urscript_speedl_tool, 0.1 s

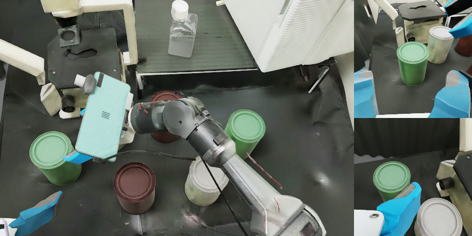R -180 684 316, -77 62 12, 15 -1 99, 93. L -278 713 182, 6 51 86, 100 0 -7, 94. Camera 923, 6 88 48, 100 -7 0

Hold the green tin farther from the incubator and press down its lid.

halt
